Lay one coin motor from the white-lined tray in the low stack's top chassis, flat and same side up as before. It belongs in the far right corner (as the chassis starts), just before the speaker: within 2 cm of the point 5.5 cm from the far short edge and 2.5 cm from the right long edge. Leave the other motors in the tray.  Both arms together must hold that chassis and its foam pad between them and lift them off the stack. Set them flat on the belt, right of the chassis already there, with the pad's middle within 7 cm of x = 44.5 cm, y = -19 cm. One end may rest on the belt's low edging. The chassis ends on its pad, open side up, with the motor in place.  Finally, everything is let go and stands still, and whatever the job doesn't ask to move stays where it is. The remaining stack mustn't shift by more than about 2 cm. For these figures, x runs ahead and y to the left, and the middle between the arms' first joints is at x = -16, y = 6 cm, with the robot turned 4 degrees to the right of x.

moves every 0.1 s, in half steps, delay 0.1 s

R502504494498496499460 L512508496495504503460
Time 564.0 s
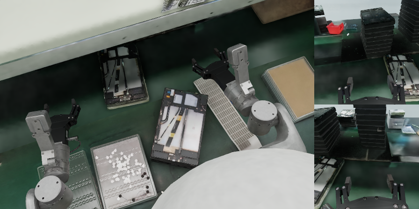C569 R534680357456526586589498546071e593672225 L429682319482527594598497520070e461672180

R504508489497494497460 L521518492489508503460
R511514480496490494460 L540530486482514504461
R511516474496486494460 L550538483476518509480
R516522470494484492470 L556542477472522510491
R518524464492482491486 L558540473472522508500
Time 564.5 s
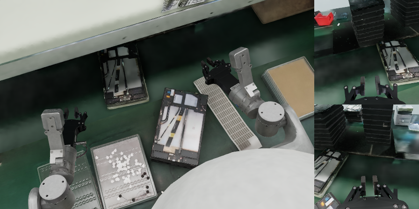C569 R536684352448531580583497555000e599670224 L438691315491544589600505507019e457671178

R514516477496490494500 L535522482484514505500
R515516473496488492500 L534522480484514505500
R517520461494482492500 L544534468476518509500
R517516474496488494500 L532522479485514508500
R518518472494488494500 L531520477484514505500
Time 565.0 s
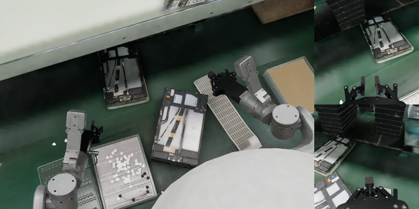C569 R539688344441538571575495565000e608664222 L448699308500559581599511492019e449669176

R521522461492482491500 L540530463475518506500
R518516470496488492500 L530518474484514505500
R521516469496488494500 L527516471485514508500
R525520458492482493500 L534526454476518509500
R523518470494488492500 L527516469484514505500
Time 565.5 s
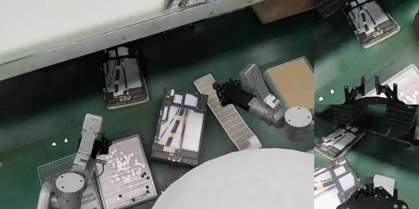C569 R544692335434545560565495576000e615658220 L456706298506574566596513476019e442666177

R523520468496488492500 L521514467484514505500
R528522454494482494500 L528522448476518509500
R525520468494488494500 L520512466483514507500
R528520467494488492500 L520510465484514505500
R532522454492482491500 L525516445477520507500
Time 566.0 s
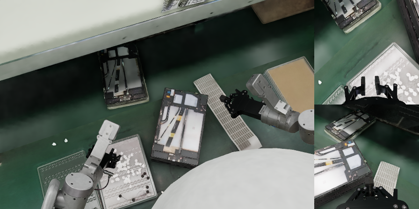C569 R549696326430551549555495584000e622651218 L462710289510585552592512463019e432661180

R528518467494488494500 L517510461484514505500
R530518466494488494500 L508508458482512511500e377416565
R537520451492482493500 L511510442475518513500e371400590
R530518466494488494500 L502510448477516513500e407418570
R530516468496490494500 L492508441476518515500e427420568
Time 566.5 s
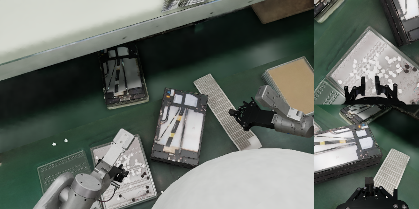C569 R556701316427558537543497590000e627644217 L468713276512593535586507450019e414649190

R532514460496486494500 L497502444479520512500
R530516468494490494500 L500498462485514508500
R523512476496492494500 L499498470487510506500e476460541
R519508481497492495500 L499498470487510506500
R518508483497494497500 L498496474490510505500
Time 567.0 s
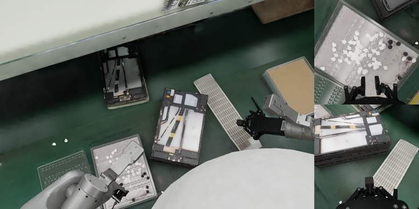C569 R562703309426562528534499594000e630639216 L468714264510598518579503438019e404636202

R515508486499496497500 L499496478492508504500
R512506489499496497500 L497498482494506504500
R510504489 L499498485494506504500
R509504490499496497500 L501498485495506503500
R509506490e509488505 L502498488496506501500
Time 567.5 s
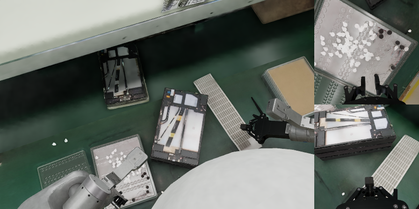C569 R564704306426563524531500595000e631637216 L468714260508599511575502434019e401631207

R511504493499496497500 L503500486493504502500
R511504493 L502500488495504503500
R506502496
hold
hold
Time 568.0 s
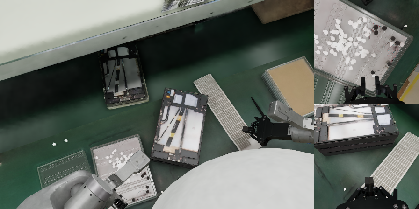C569 R566705305427564522529500596000e632636216 L468714257507599508573500432019e401630210

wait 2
L509510499
L515522499
L511530497
L505530497e499492523
L501520496e496482526
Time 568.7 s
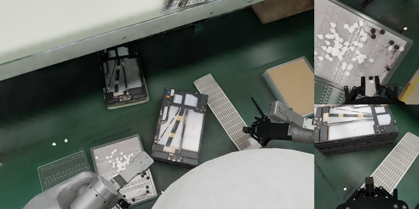C569 R566705305427564522529500596000e632635216 L471718257507599508573500432019e402632212

L495510503
L497506501
L497506501
L497506501500498500494e497480522
L500506500500498500494e496476526
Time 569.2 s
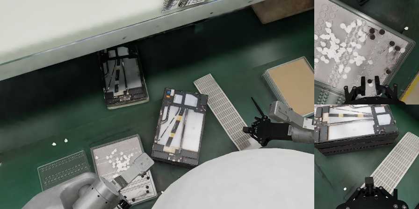C569 R566705305427564522529500596000e632635216 L472720257508599507573499432017e401629216

L494504504501500503491
L495504503500500500492
L497502503500500500494
L495502503499498502495e499492510
L496494501499498502495e498484512
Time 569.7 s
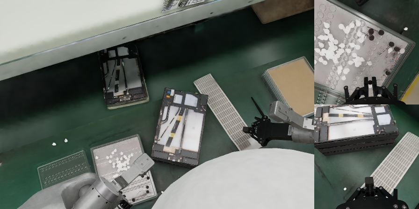C569 R566705305427564522529500596000e632635216 L471721257507599507573499432007e401626219

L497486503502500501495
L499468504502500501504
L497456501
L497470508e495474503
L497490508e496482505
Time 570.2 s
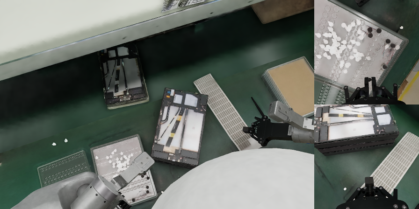C569 R566705305427564522529500596000e632635216 L471714257507599507573500432002e400623220

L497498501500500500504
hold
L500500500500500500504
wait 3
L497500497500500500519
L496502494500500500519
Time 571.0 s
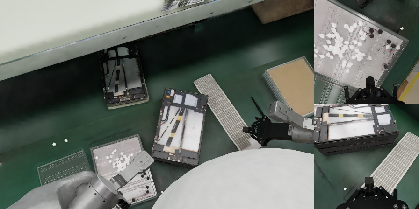C569 R566705305427564522529500596000e632635216 L471714257507599507573500432002e400621220

L495502490500500500514
L493504489e496480501
L497502491e498482506
L496500501
hold
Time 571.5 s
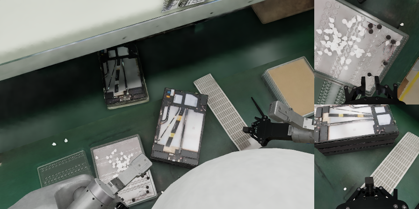C569 R566705305427564522529500596000e632635216 L470714255507599507573500432018e399619220

hold
L499512502
L501522504
L501526498
L501524498
L499518496e503494518
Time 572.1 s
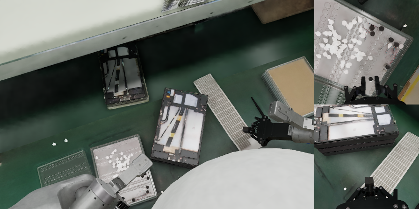C569 R566705305427564522529500596000e632635216 L470719256507599508573501431018e400620222

L499510497e503488518
L497506501
L499506502
L500504500500498500494
L498504499500498500494
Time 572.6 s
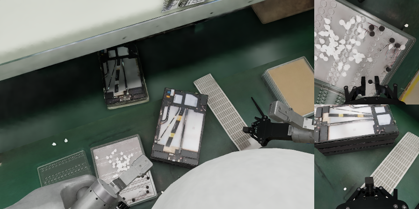C569 R566705305427564522529500596000e632635216 L470720256507599508573500432017e400619224

L498506499500498500491e501492511
L498506499498500499492e502490513
L497502501499500502494
L497500503502500501495
L500494500500500500495
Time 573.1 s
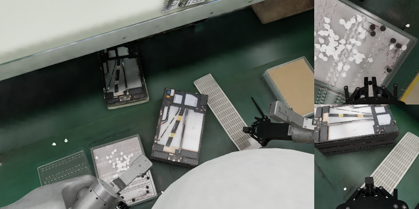C569 R566705305427564522529500596000e632635216 L470721256507599508573500432007e400618225

L499486497498498499495
L499468502500500500504
L499454504
L498468506
L498488506
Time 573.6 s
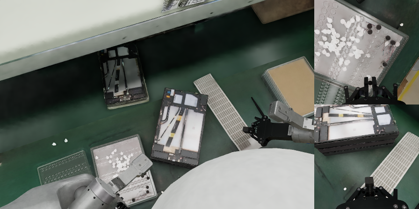C569 R566705305427564522529500596000e632635216 L470714256507599507573499432007e400615224

hold
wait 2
L511486516504506495500
L526474530507514492500
L535466541509518490500
L544464546508522488500
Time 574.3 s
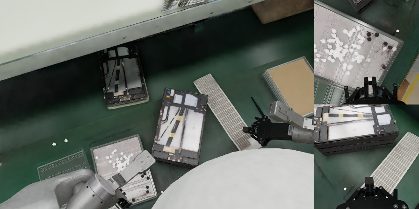C569 R566705305427564522529500596000e632635216 L475710260513599510567499426007e400613226

L538468544508520488500e510470535
L538482551507512492500e515478549
L541492554506510496500
L549492556506512496500
L532494536503506497500
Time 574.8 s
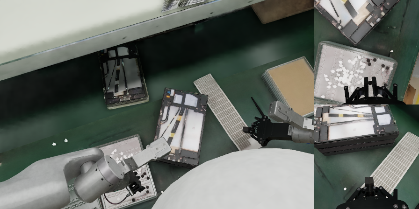C569 R566705305427564522529500596000e632635216 L485705271521597513557498418007e403610236

L532498536501504496500
L543502548501506496500
L551502555504508495500e537496561
L533500534503506497500e525492540
L529500535503504499500
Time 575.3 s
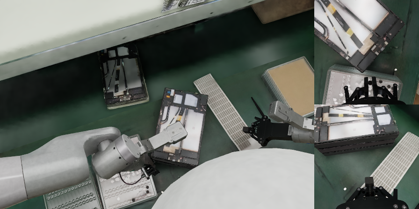C569 R566705305427564522529500596000e632635216 L495704282526596514553498415007e410610248

L542502545501506496500
L554500554502508494500
L535502535
L533502534503504497500
L544502546503506497500
